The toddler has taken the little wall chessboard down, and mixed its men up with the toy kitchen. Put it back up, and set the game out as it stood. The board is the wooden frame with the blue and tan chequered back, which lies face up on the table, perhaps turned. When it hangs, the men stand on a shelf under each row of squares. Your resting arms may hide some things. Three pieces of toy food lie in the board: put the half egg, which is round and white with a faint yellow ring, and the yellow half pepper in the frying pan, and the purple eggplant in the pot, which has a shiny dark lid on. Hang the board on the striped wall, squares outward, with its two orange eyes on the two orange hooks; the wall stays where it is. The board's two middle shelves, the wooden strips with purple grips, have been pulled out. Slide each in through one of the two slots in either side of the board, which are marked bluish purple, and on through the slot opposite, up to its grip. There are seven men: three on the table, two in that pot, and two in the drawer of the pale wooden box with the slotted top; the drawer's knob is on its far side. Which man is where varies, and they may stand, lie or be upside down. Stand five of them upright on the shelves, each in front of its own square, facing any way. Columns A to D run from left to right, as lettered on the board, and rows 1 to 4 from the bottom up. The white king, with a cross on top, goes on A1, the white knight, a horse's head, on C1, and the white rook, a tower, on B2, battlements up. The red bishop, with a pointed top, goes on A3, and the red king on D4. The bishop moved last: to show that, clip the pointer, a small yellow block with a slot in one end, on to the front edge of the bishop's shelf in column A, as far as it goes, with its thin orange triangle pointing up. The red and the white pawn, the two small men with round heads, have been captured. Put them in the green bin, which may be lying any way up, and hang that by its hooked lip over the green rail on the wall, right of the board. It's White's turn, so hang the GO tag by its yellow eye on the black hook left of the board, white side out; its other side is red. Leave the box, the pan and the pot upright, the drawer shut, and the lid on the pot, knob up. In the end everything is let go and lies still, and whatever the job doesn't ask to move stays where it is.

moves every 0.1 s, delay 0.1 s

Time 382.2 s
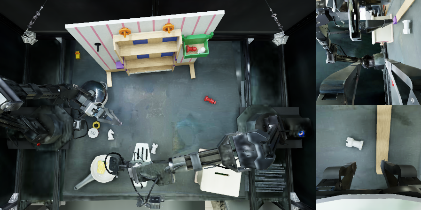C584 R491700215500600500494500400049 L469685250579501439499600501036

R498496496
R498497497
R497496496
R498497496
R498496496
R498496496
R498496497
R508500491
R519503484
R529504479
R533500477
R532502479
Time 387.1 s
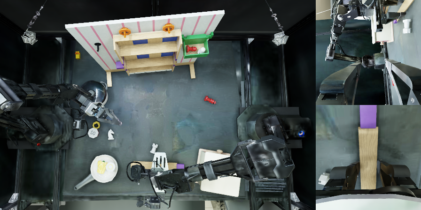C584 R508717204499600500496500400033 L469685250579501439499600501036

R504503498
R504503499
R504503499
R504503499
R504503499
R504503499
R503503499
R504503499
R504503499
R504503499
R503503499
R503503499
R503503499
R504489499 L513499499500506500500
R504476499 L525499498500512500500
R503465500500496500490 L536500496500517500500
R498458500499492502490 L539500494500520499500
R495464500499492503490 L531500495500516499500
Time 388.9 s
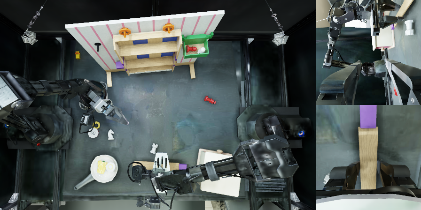C584 R510711205502600501499501400033 L479685250568501427499600501036

R494472501499488503490 L528499496500514499500
R493477503498482503490 L528498498500514499500
R493479505498479503490 L520498498501510499500
R492479507498479503490 L510498498501505499500
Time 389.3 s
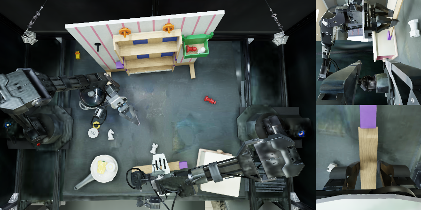C584 R510707205502600501520500402033 L488686249556500417500600500036

R491479508498479503490 L504498498
R491479508498479503490 L503498499
R492479507498479503490 L502497499
R492479507498479503490 L502497499
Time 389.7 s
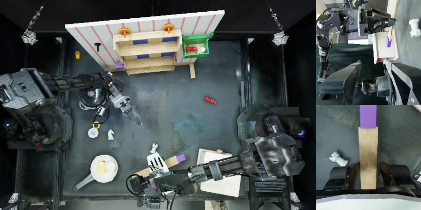C584 R508704207502600500546499411033 L488686249555501417500600501036

R492478507498479503490 L502498499
R493479508498479503490 L502498499
R492479508498479503490 L502498499
R492479508498480503490 L502498499
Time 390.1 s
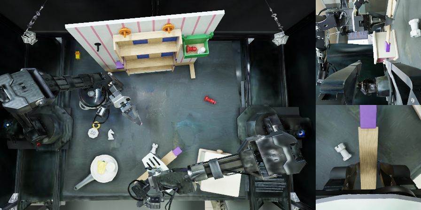C584 R507701209503600499568498427033 L488686249555501417500600501036

R492479508498480503490 L502497499
R493479508498479503490 L501498498
R493479508498479503490 L501498499
R493479508498479503490 L501498498
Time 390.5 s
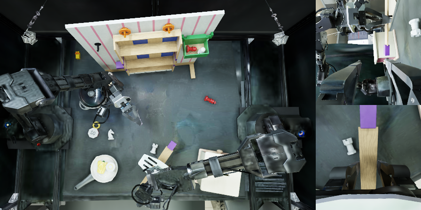C584 R506699211503600499585497448033 L488685249555501417500600501036

R493479508498479503490 L501498499
R493479507498479503490 L501498499
R493479508498479503490 L501498499
R494479508498480503490
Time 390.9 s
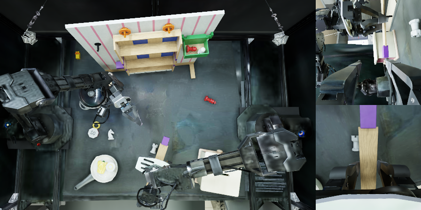C584 R505696213504600499596496474033 L488685249555501416500600501036

R494480508498479503490 L501498500
R494479508498479503490
R494479508498479503490
R494479508498481503490
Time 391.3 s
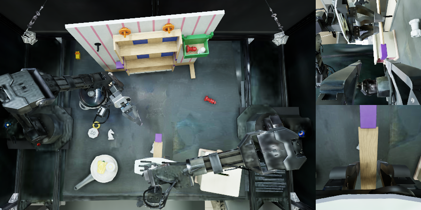C584 R504693215504600498600496501033 L489685249555501416500600501036

R495482506498487502490
R495483505498489502490
R496483506498487502490
R496484506499486503490
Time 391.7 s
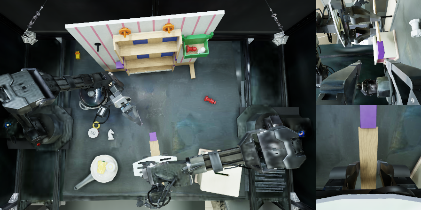C584 R503690217504600498598496518033 L489685249555501416500600501036

R496485506499487502490
R496484506499487502490
R496485505498491503490
R497488504499496502490
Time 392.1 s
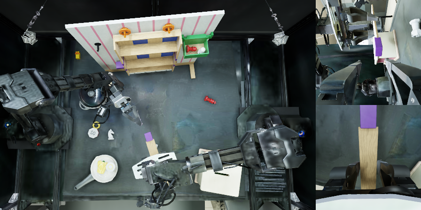C584 R502689218505600498594496533033 L489685249555501416500600501036

R498489503
R498489502
R498490502
R497490502499500503490
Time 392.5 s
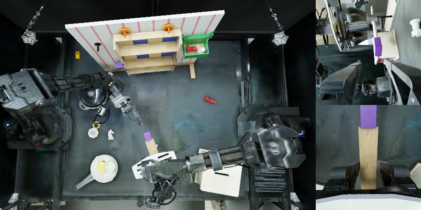C584 R502689218505600498594496534033 L489685249555501416500600501036

R498490502
R498490502
R499490502
R499490503
R499490502
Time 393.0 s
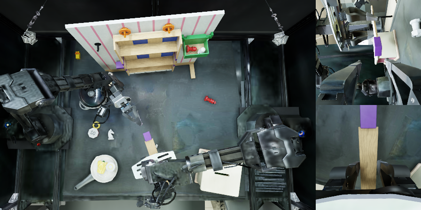C584 R502689218504600498594497534033 L489685249555501416500600501036

R500491502
R499490503
R499490502
R499490503
R499491502
R499490503
R500491503
R499490502
R500490502 L505504492500501499500
R499490502 L509507485
R499490502 L507508485
R499491502 L507508486500501500500
R499490503 L507508489
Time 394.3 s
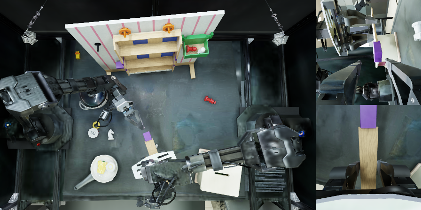C584 R502689218504600498594497534033 L491686244553500415502600501036

R499490502 L508507489501501499500
R499490502 L505506491
R499490502 L505505494
R499491502 L505504495
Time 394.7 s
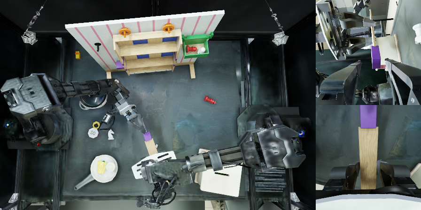C584 R502689218504600498594497534033 L493687241552500415503600502036

R499490503 L505504495
R499490503 L504504494
R499490502 L504504494
R499490502 L504503494
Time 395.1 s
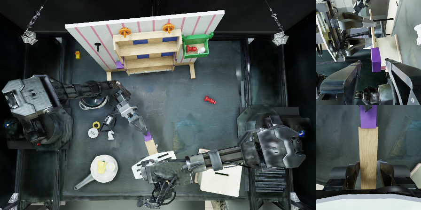C584 R502689218504600498594497534033 L495687239552500415503600502036

R499490502 L503503496
R499490502 L502504498
R499490502 L501504500
R499490503 L501503501
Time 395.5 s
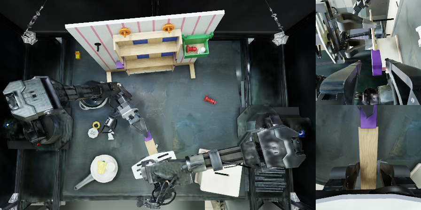C584 R502688218504600498594497534033 L495687238552500415503600502036

R499492502 L501503501
R499494502 L501504500
R500495501 L501504500
R499495501 L501504500
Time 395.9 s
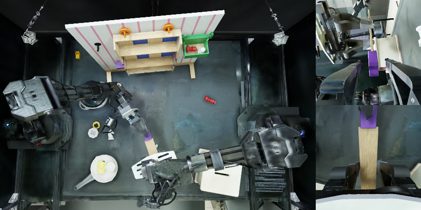C584 R502687218503600498594498534033 L495687238552500415503600502036

R499495501 L500504500
R500496501 L500504501
R500496501 L500502500
R500496501 L501502501
R500497501 L500503501
R499496501 L500502501
R500497501 L500502501
L500502501
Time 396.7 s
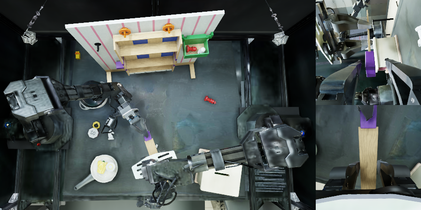C584 R502687218503600498594498534034 L495687238552500415503600502036

L500502501
L500502501
L500502501
L500502501
L500502501
L500502500500500500464
L500502501500499500464
L500503501500499501478
